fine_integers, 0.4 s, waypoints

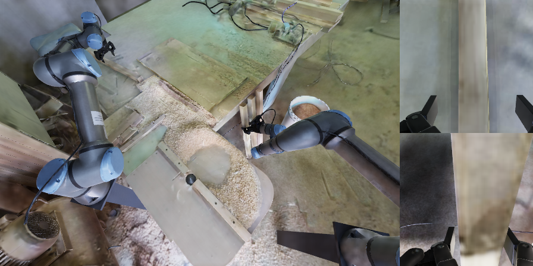R 683 -134 -360, 41 67 -62, 85 -53 -1, 55. L 858 922 51, 13 31 -94, 92 -40 -1, 87. Camera -21 -56 716, 47 21 -86, 22 -97 -11
68254,-13407,-36000,-21843,-12053,-10555,5540,85768,92240,5084,-24397,-16019,-4205,8727

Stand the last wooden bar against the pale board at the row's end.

64430,-19666,-28652,-21786,-11873,-10672,5575,85775,92222,5097,-24405,-16018,-4202,8760
